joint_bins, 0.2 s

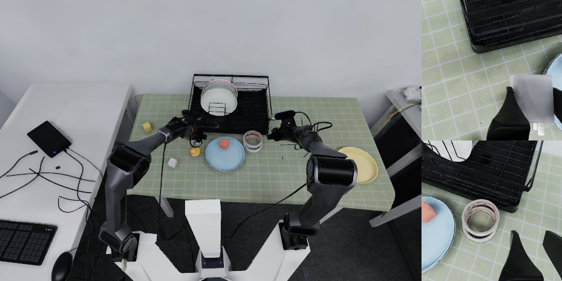R joints -10 93 -47 57 16 -73, 396 -316 153, 64 14 -75, 21 -98 0, 35. L joints -30 118 -83 7 30 -17, 434 41 106, 42 -20 -89, -40 -92 1, 44. Camera -177 -19 978, 55 -1 -83, -6 -100 -3

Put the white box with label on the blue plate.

128 128 128 128 128 128 93 112 135 113 147 142 89 0
